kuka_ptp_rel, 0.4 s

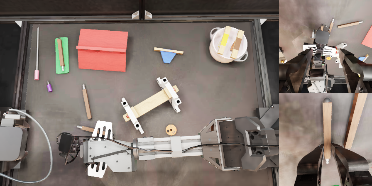R joints 3 58 -51 -1 83 12, -30 111 16, 0 0 -100, 99 -15 0, 11. L joints -5 -36 29 4 82 -4, -2 252 261, 0 -30 -95, 100 0 0, 49. Camera 4 -1 705, 20 1 -98, -1 -100 -1

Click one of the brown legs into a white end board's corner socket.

R: PTP_REL {A1 0.08, A2 -2.04, A3 -1.37, A4 0.39, A5 1.80, A6 -0.25}
R: GRIP(0.0)
L: GRIP(50.1)
